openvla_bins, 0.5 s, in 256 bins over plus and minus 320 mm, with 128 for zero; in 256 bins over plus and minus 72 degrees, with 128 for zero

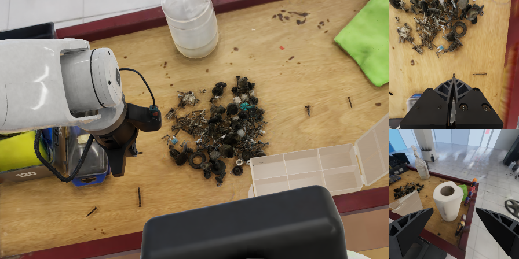R 453 -60 650, -31 -39 87, 84 -53 7, 89. L -110 40 909, 16 40 90, 8 91 -41, 2. Camera 869, -16 -40 -90

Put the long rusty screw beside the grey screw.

128 128 128 128 128 128 253 143 114 130 135 139 147 0
